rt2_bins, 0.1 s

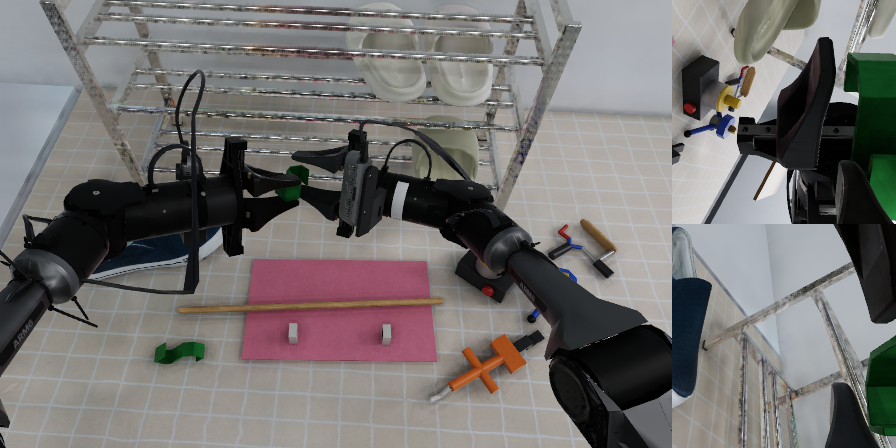R 458 94 242, 27 96 -7, 46 -7 89, 41. L 409 105 266, 51 -79 -33, 46 -8 88, 21. Camera 10 11 764, 58 5 -81, 8 -100 0

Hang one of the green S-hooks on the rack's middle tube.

0 128 128 128 128 128 128 153 128 128 128 128 128 128 255
